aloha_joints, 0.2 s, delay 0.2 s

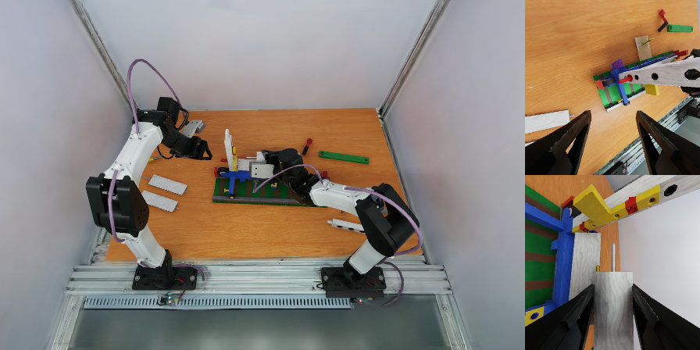R joints 39 92 48 20 5 -71, 372 -19 162, 75 52 -41, 49 -3 87, 45. L joints -6 99 92 -68 25 10, 362 196 193, 18 -45 -88, -36 -86 36, 60. Camera -173 -9 944, 52 0 -85, 0 -100 0
[-0.099, 1.729, 1.602, -1.184, 0.439, 0.178, 0.65, 0.682, 1.599, 0.839, 0.348, 0.081, -1.233, 0.49]

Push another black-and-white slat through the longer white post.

[-0.099, 1.729, 1.605, -1.184, 0.441, 0.178, 0.65, 0.697, 1.635, 0.880, 0.305, 0.135, -1.209, 0.37]
